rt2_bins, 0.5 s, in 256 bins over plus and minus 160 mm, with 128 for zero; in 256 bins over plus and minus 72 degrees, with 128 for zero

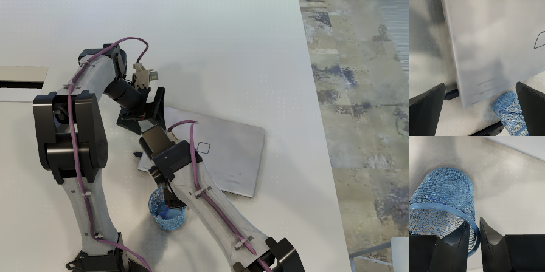R 200 154 77, 13 7 -99, 55 -84 2, 12. L 348 344 68, 20 -44 -87, 22 -85 48, 87. Camera 41 16 807, 42 22 -88, 46 -89 0

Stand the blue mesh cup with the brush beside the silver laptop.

0 129 128 126 128 128 127 138 128 128 128 128 128 128 0
